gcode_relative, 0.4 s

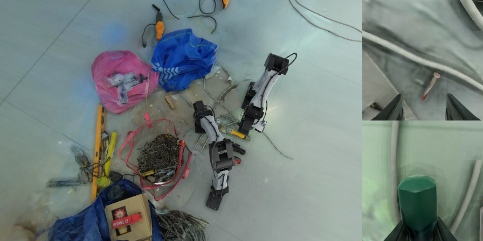R -24 -109 21, -16 -4 -99, 4 100 -5, 25. L 225 15 20, 2 -2 -100, -35 93 -3, 41. Camera 195 372 1281, 11 -27 -96, -92 -39 0

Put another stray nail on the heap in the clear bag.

T1 G91 G1 X0.0 Y0.0 Z0.0 A0.0 B0.0 C0.0 S0.0
T2 G91 G1 X-0.2 Y0.7 Z-10.2 A0.0 B0.0 C0.0 S41.9
